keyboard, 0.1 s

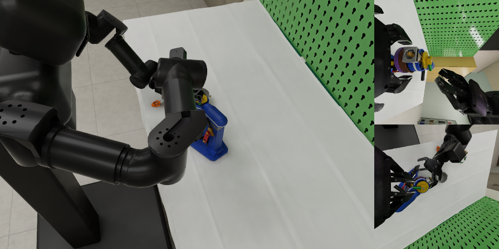R 30 784 722, 37 82 44, 93 -34 -15, 21. L 52 879 766, 74 -3 -67, -67 -1 -74, 84. Camera 1050, 0 79 61, 100 0 0

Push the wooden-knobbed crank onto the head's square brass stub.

R> a4 r7 s4 L> a5 w4
